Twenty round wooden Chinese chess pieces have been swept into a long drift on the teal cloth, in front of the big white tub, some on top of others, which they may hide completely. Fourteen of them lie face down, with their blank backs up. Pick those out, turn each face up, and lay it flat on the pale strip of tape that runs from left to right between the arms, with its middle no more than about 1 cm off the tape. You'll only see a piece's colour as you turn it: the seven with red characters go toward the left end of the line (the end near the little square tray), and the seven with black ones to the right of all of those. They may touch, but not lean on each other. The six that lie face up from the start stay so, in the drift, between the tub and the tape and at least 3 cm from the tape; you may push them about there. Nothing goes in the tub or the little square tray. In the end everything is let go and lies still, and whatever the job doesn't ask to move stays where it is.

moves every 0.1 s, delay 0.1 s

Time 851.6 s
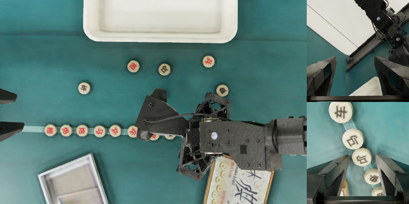C587 R519716244502600499536501593032 L454637252600499498499571430045

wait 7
R500488500
R500476500
R512457508500503501500
R524443517501505502500
R544449529501509502500
R558463536500512501500
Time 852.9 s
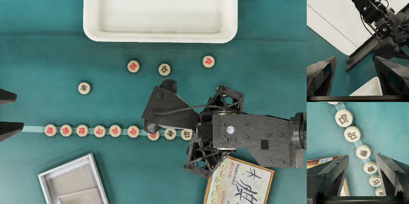C587 R526699249501600499541501591032 L454637252600499498499571430045

R563475538500514500500
R563481537500516499500
R556486531500515499500
R549488526500514499500
R538492519500511498500
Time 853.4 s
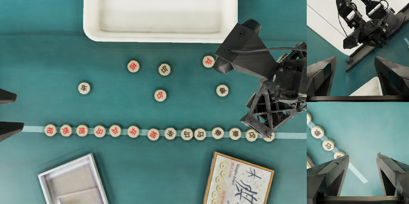C587 R550689264499600499561501579032 L454637252600499498499571430045

R529495513500508498500
R520498507500505498500
R514499504500503499500
R510501502
R507503501
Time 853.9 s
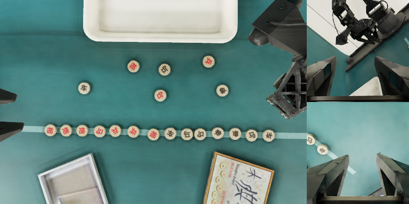C587 R557686269499600499568502573032 L454637252600499498499571430045

R505504500
R505505499
R504504499
R504504499
R503503499
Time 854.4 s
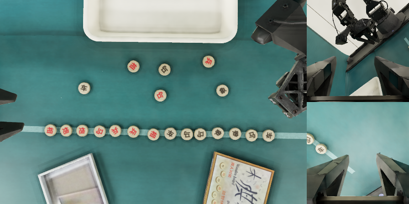C587 R558687269499600499569501573032 L454637252600499498499571430045

R502502499
hold
hold
hold
hold
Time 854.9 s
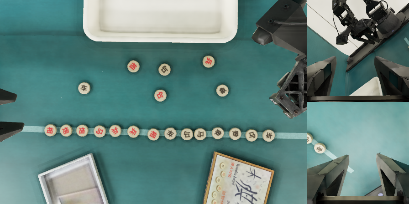C587 R559687269500600499569501573032 L454637252600499498499571430045

hold
hold
hold
hold
hold
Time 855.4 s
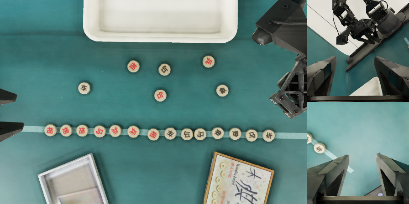C587 R559687269500600499569501573032 L454637252600499498499571430045

hold
hold
hold
hold
hold
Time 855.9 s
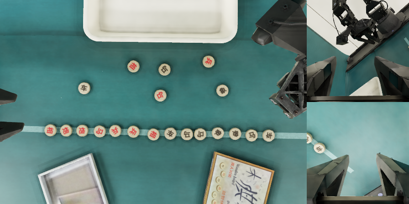C587 R559687269500600499568501573032 L454637252600499498499571430045

done
